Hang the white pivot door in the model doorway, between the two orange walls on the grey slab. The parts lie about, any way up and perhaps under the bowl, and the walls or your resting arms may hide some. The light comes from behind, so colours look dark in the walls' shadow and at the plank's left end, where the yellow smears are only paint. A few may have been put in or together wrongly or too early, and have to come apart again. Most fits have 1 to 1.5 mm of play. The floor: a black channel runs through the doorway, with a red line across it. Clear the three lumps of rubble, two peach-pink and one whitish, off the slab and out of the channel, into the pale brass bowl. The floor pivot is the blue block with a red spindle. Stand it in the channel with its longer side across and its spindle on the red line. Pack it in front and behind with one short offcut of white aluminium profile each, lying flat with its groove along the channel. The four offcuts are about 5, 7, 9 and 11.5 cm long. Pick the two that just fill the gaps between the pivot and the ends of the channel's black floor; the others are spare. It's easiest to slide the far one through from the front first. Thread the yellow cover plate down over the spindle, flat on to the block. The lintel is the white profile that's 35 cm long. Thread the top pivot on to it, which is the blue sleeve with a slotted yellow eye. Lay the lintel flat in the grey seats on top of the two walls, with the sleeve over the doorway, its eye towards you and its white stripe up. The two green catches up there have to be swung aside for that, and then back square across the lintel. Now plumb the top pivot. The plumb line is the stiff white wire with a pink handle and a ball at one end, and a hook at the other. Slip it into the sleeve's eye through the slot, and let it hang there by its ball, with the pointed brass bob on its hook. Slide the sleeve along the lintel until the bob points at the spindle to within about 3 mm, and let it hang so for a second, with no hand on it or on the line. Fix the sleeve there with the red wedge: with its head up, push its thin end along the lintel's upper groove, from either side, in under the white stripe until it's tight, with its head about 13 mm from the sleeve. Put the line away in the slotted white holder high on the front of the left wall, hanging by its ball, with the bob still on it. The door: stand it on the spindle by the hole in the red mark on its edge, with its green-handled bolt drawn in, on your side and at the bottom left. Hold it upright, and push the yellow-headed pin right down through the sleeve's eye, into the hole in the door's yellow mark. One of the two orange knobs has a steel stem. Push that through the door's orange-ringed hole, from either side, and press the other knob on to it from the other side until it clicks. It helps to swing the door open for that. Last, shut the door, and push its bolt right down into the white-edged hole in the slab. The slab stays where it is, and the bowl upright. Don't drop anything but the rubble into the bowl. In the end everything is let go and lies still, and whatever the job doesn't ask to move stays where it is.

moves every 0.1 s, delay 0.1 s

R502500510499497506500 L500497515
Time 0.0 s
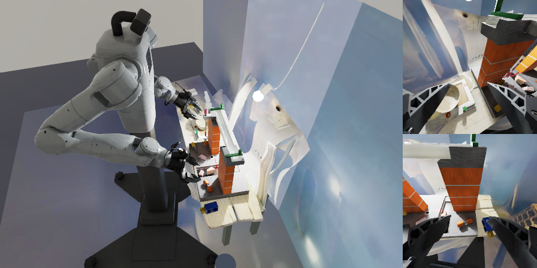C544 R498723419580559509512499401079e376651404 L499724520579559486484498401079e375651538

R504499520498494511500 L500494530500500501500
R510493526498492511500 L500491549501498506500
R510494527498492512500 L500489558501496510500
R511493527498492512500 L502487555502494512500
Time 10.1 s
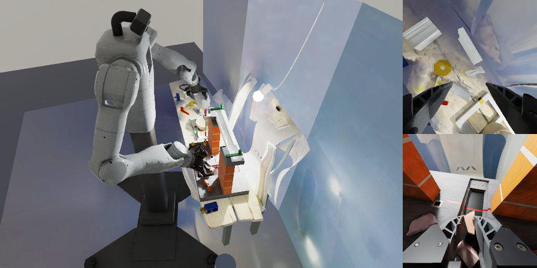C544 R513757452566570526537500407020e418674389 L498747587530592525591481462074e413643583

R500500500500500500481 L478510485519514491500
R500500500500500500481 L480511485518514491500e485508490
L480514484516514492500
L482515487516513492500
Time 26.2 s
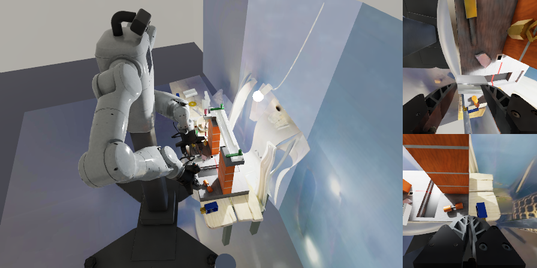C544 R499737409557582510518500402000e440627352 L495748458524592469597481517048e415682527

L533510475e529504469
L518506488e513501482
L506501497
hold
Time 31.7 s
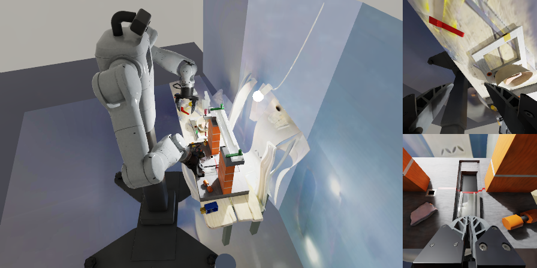C544 R505759449557582510516500401000e453665377 L475745555491595470595499469067e411647581

R525502504501503489500 L499503568506512494500e505480512
R525502504501503489500e495512514 L498503568506512494500
R526502505501502489500e495512515 L497503567507513494500
R525503504501503489500 L499503567508514493500
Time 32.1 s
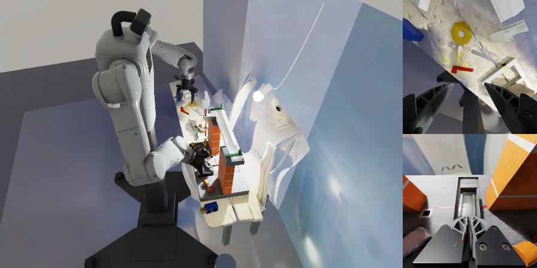C544 R516759451570571509513500401000e453669382 L476746582495598480587494451067e413640585

R522502503501503491500 L499504557508513493500
R518502503501502494500 L499504549507511493500
R513501502500500496500 L499503539506510494500e507485508
R510500501 L499503535506509495500e510480510
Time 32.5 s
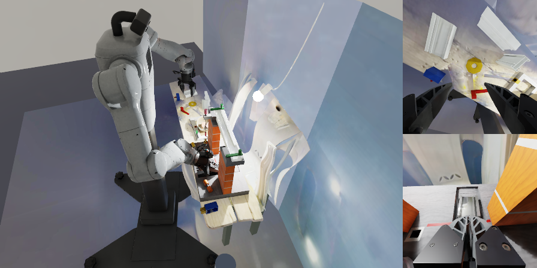C544 R524760453578562508510500400000e453672387 L476747605503600491575492434067e414638586

R506500500 L496504535507511496500
R503500500 L495506533507510495500
R499494499 L498506536508512494500
R495489498 L499507539510514493500e512490506
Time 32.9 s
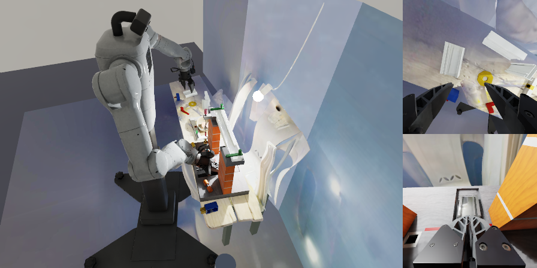C544 R525760453578561508510500401000e454672388 L477749619512599501562493422067e417633589

R493487497 L498507537511513493500e510493504
R491489497 L495508532510513495500
R494494498 L496506517505506498500
R497499498 L498501505
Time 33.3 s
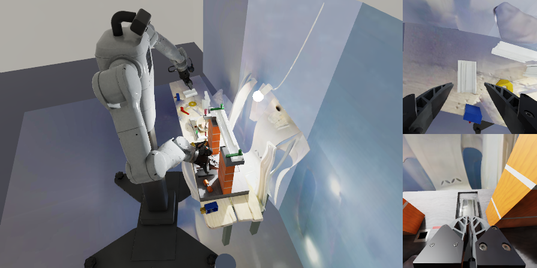C544 R523755453579561508510500400000e453671385 L477752633522597511546500411067e420631590

R499501498
hold
hold
hold
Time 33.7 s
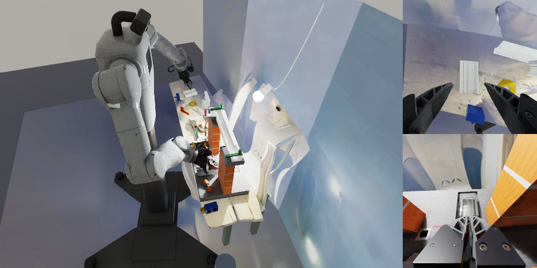C544 R523755453579561508510500401000e453671385 L477752633522597512546501411067e420631590

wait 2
R488494493499499503500 L503510501
R477487487498498506500 L506520502500501499500
R473483470498496509540 L507525501
R475481455498494510540 L507524502
R483480443498493508540 L506517501
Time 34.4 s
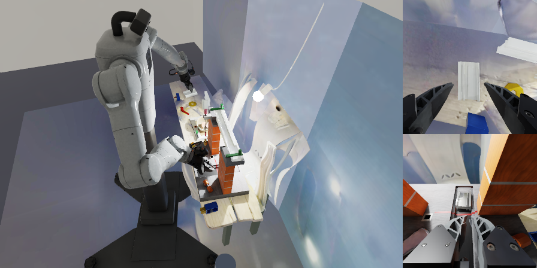C544 R514750444572569510515499401020e450662374 L479759634523597512544501410067e423639588

R488480441498492507530 L504511501
R489481438498492507517e479443462 L502505500
R490480439498492506506e478442470 L500503499
R488482439497492507500 L499501499499500500460
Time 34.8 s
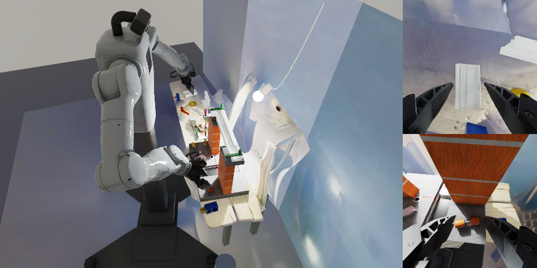C544 R507743421562577517528499404060e443640357 L480763635523596512545500411067e425644586

R488483440497492507500 L499501499499500500460
R494484449498495505500 L499501500500500501460
R496487458498497505500 L499501500500500501460
R499493478498498502500 L499501500500500500460
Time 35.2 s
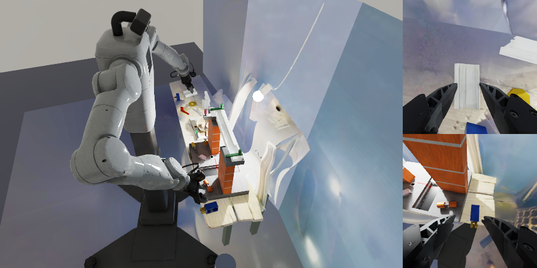C544 R502737400551583521537501407060e437621350 L480763635523597512545500411045e425644586

R502497491 L498502499500500500460
L498502499
L499501499
L499501499
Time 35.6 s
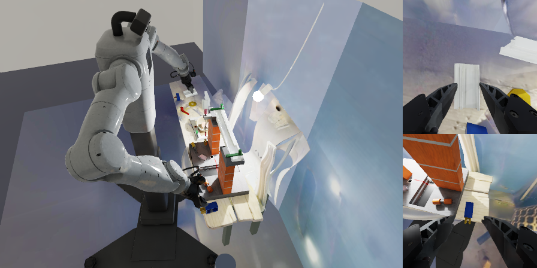C544 R502736395551584520538499408060e436618350 L480763635523597512545500411045e425643586

L499501499
L499501499
L499501499
L499501499
L499501499
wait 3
L499487499
L499473499
L500470496503500500490
L499478488505500499490
L497484473506500499490
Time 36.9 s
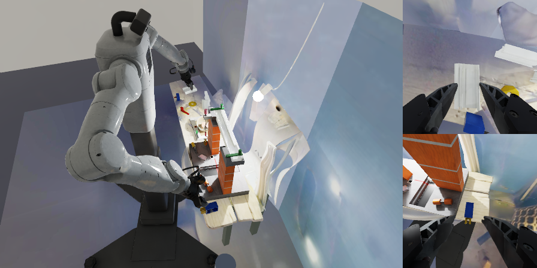C544 R502736396551584520538499408060e436618350 L479754633523596514547502412045e421635589

L496485466507499500490
L498486453507499501490
L499487447507498501490
L503488440506497502490
